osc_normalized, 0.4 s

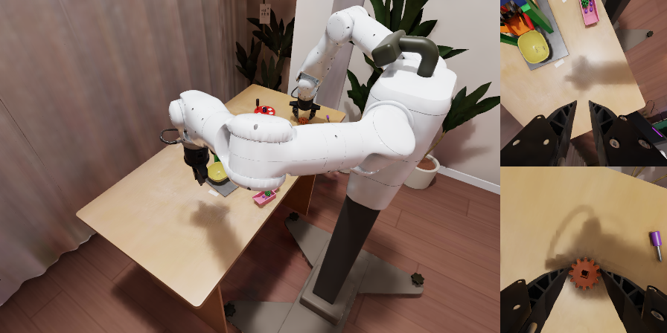R 423 -421 17, 8 -24 -97, -95 -31 0, 53. L 435 328 204, 6 3 -100, -87 49 -4, 22. Camera -54 745 856, 41 -59 -69, -82 -57 0

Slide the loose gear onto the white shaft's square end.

[0.001, 0.016, 0.069, 0.016, -0.002, -0.009, 0.71, 0.000, 0.000, 0.000, 0.000, 0.000, 0.000, 0.51]
